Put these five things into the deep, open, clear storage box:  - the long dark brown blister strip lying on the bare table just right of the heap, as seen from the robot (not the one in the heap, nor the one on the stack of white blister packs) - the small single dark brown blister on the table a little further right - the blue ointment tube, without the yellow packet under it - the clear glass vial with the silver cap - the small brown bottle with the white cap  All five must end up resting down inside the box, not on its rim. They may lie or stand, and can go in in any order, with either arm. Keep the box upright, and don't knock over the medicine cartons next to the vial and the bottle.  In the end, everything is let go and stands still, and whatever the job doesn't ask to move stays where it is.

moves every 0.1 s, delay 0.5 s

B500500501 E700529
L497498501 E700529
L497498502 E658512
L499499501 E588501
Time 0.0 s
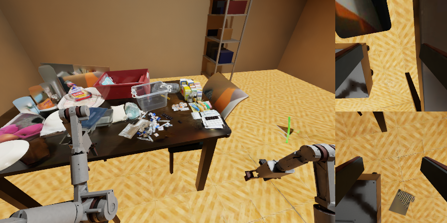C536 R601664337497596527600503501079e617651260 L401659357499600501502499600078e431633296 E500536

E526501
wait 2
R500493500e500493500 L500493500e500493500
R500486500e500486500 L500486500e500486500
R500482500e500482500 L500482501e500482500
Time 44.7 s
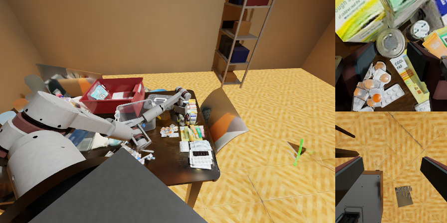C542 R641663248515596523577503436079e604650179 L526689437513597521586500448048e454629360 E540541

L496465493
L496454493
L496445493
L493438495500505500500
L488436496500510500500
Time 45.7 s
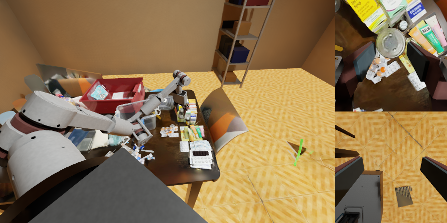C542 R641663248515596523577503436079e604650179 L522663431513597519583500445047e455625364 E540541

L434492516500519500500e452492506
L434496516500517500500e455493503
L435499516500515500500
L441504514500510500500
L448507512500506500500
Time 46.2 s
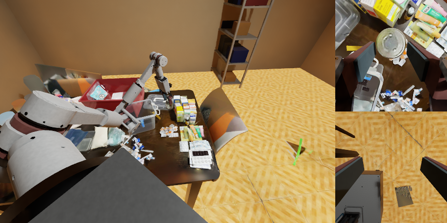C542 R641663248515596523577503436079e604650179 L500642434520597514559499419047e438618373 E540541

L460508508
L468507507
L484504504
L495501501
hold
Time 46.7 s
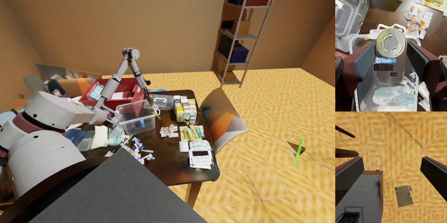C542 R641663248515596523577503436079e604650179 L464641442524597507530499405047e413614375 E540541

hold
L502513501
L503526501
L504541500
L505552500
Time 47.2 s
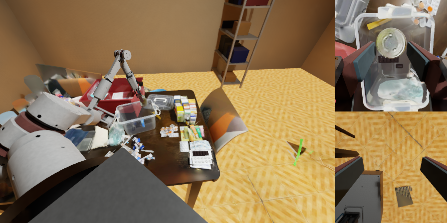C542 R641663248515596523577503436079e604650179 L454644445524597506529499404047e406614373 E540541

L504554499
L503551499
L502544499
L501539498
L500531499
L500526499
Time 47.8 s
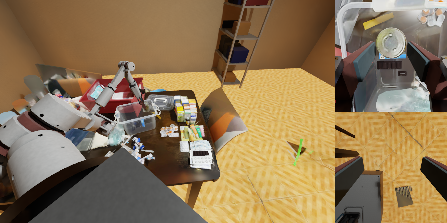C542 R641663248515596523577503436079e604650179 L456662446524597507529500404047e406621368 E540541

L500519499e504508493
L500513499e504506494
L501506499501500500514
L500501499501500500508
L500500499500500500506
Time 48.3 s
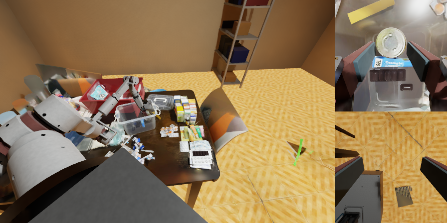C542 R641663248515596523577503436079e604650179 L457683446524597507529499404047e407627362 E540541

hold
hold
hold
hold
hold
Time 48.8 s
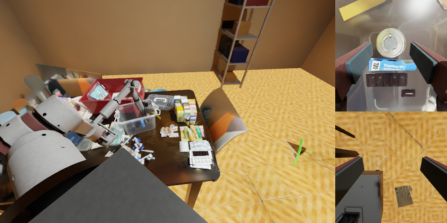C542 R641663248515596523577503436079e604650179 L457688445524597507529500404056e408629360 E540541

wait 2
L499490500
L498480500
L499468499
L501458498
L510449496
L519444493
L535452488501498498500
L546461484502496497500
L555476481503494496495
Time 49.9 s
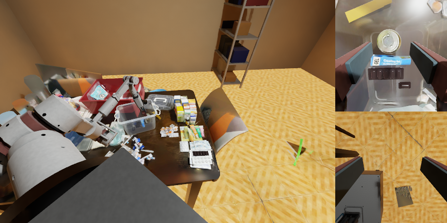C542 R641663248515596523577503436079e604650179 L456679444523597506529499404056e408627362 E540541

L560487481503491495495
L562495478503489494489e542520483
L562498478503488493492e543522478
L563503480503487492484
L562507483504487493488
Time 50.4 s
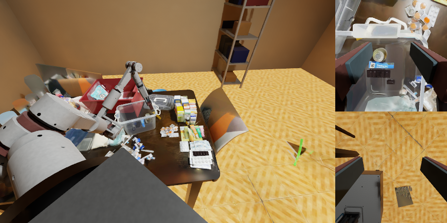C542 R641663248515596523577503436079e604650179 L469656439525596508533499406056e414624367 E540541

L559517487503489494492
L556524491502490494500
L543530497501493496500
L533532502501495497500
L521528504500497499500
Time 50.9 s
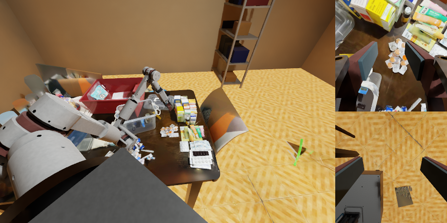C542 R641663248515596523577503436079e604650179 L503653430532592523556501417038e436634358 E540541

L513524504
L506512503
L502504500
L500500500
hold
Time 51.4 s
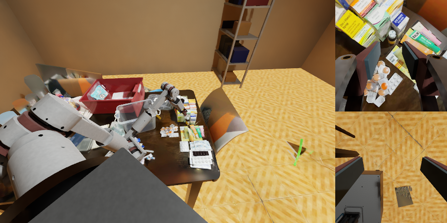C542 R641663248515596523577503436079e604650179 L526666429536588532568499426034e448640347 E540541

hold
L504509505501500500494
L508518509501500500494
L509524510500500501495
L510525511
L508520508
L505514506
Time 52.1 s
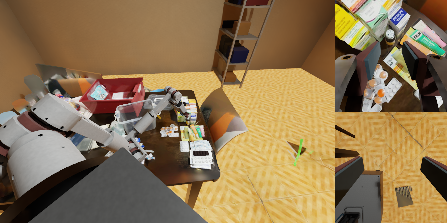C542 R641663248515596523577503436079e604650179 L529671430535588531568499427034e449640346 E540541

L504509504
L503507503
L503507502
L503507503
L502504502
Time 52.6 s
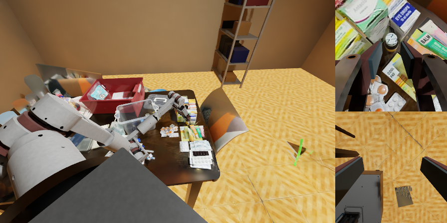C542 R641663248515596523577503436079e604650179 L533683435535588532568500427028e450640346 E540541

hold
hold
hold
L500499500500500500495
L500499500500500500495
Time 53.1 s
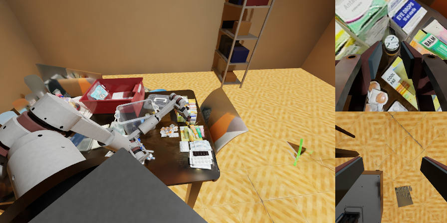C542 R641663248515596523577503436079e604650179 L535687436535588532568500427028e451639347 E540541

L500500500500500500490
L500500500500500500490
L500499500500500500490
L499500500500500500490
L499500500500500500495
L500499500500500500495
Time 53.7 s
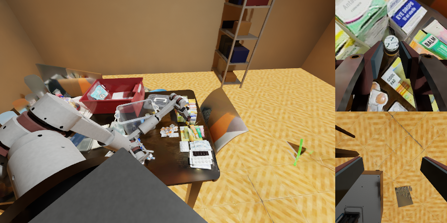C542 R641663248515596523577503436079e604650179 L535687436535588532568500427024e452639347 E540541

L499492498500500500495
L497485497500500500505
L495473496
L494465494
L494452495
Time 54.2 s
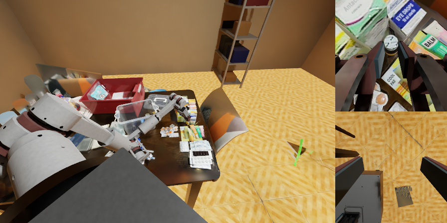C542 R641663248515596523577503436079e604650179 L535687437535588532568500427020e452639347 E540541

L493443495
L488437496501497499500
L483436497501494499500
L467446500501488499500
L453456503500483499500
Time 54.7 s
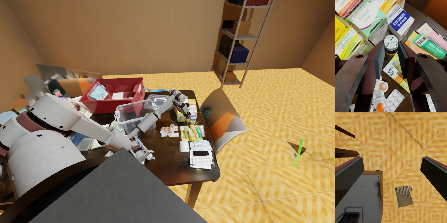C542 R641663248515596523577503436079e604650179 L533675433534589531567500426020e452638348 E540541

L442474506500479500500
L437487508501477500500
L434494508500475500500
L433496508500474500500
L433495508500474500500
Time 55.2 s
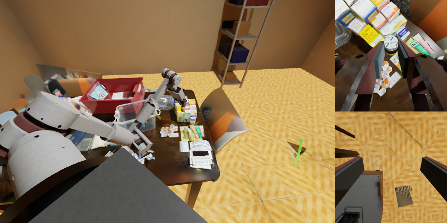C542 R641663248515596523577503436079e604650179 L521646432530588536577500436020e454633354 E540541

L433495508500474500500e495503497
L434496508500475500500e495502498
L434497507500476499500
L433500508500479500500
L433504508500482500500
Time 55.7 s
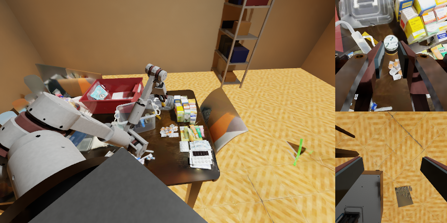C542 R641663248515596523577503436079e604650179 L491640436513588545596500471020e449635353 E540541

L441507506500488500500
L448508505500493500500
L458507504500497500500e486504495
L466506503e491503495
L483503502
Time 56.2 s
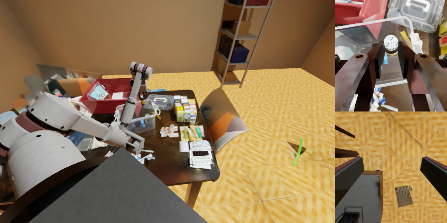C542 R641663248515596523577503436079e604650179 L452638440491588546598500519020e443636353 E540541

L495501500
hold
hold
L498513500
L497526500
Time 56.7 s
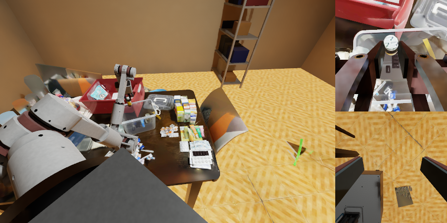C542 R641663248515596523577503436079e604650179 L429642442487588545596500528020e435638351 E540541

L496542499500499501500
L494551499
L495554497
L496551497
L497545497e501510475
L498539497e503508479
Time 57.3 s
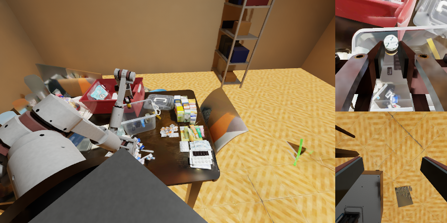C542 R641663248515596523577503436079e604650179 L428650443487588546596500528020e433641346 E540541

L499531498
L499526498
L499519499
L499513499
L500506499500500500514
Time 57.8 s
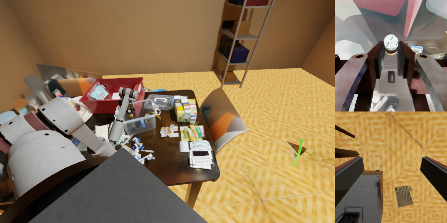C542 R641663248515596523577503436079e604650179 L427675443486588546596500529020e431648331 E540541

L500502499500500500510
L500500500500500500507
hold
hold
hold
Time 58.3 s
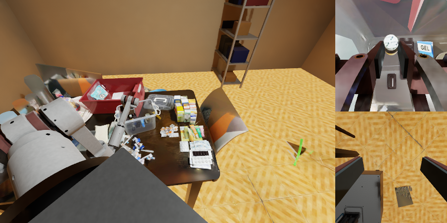C542 R641663248515596523577503436079e604650179 L426685443486588545596500529021e431650326 E540541

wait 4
L503489498
L506479497
L511466495
L514455493
L518444493501500500520
L520439492501500500520
L519443494501500500540
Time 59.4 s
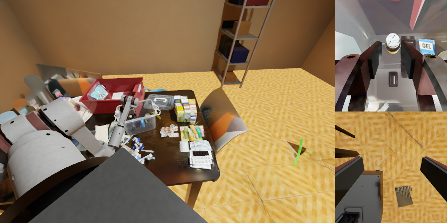C542 R641663248515596523577503436079e604650179 L426685441485588545596501529029e431650326 E540541

L516450495501500500531
L513461496501501499521
L510469498500501499507e520487517
L505483499e515492509
L503494500
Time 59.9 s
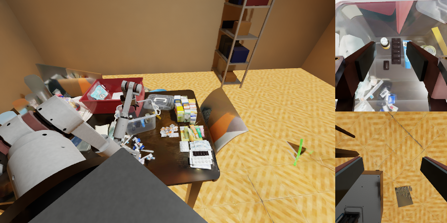C542 R641663248515596523577503436079e604650179 L433661437485588544595501530046e438646335 E540541

L501500500
hold
hold
hold
hold
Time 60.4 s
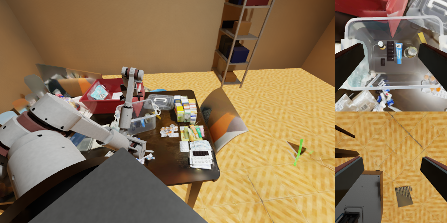C542 R641663248515596523577503436079e604650179 L439642436486588545596500529076e446640346 E540541

hold
hold
hold
hold
hold
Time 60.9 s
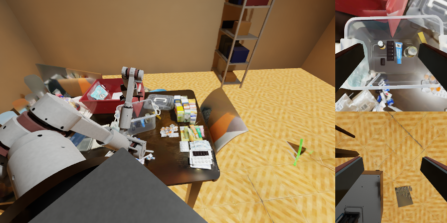C542 R641663248515596523577503436079e604650179 L439642435486588545596500529076e446640346 E540541

hold
hold
hold
hold
hold
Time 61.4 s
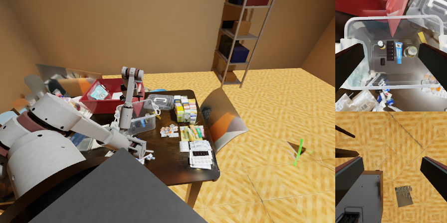C542 R641663248515596523577503436079e604650179 L440642435486588545596500529076e446640346 E540541

done
